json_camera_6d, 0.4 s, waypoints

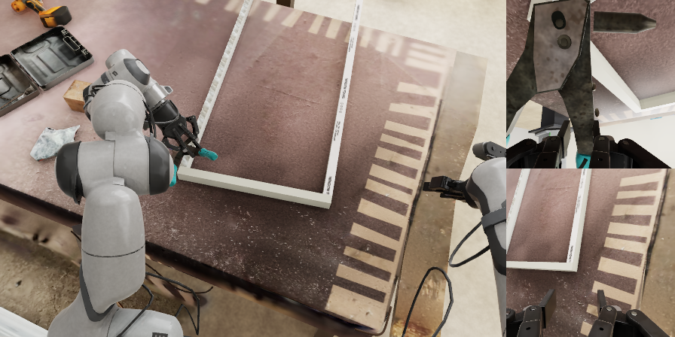R 437 51 1003, -33 2 94, 90 32 31, 49. L -177 -55 1279, 61 75 26, 68 -66 31, 28. Camera 1220, 0 -53 -85
{"right": {"position": [0.437, 0.051, 1.003], "rotation": [0.293, -0.948, 0.125, 0.896, 0.318, 0.310], "gripper": 0.049}, "left": {"position": [-0.177, -0.055, 1.279], "rotation": [-0.406, 0.017, 0.914, 0.678, -0.665, 0.313], "gripper": 0.028}}

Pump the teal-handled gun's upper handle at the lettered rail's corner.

{"right": {"position": [0.427, 0.006, 1.078], "rotation": [0.399, -0.904, 0.156, 0.751, 0.419, 0.509], "gripper": 0.050}, "left": {"position": [-0.047, -0.087, 1.250], "rotation": [-0.551, 0.514, 0.657, 0.383, -0.544, 0.747], "gripper": 0.000}}
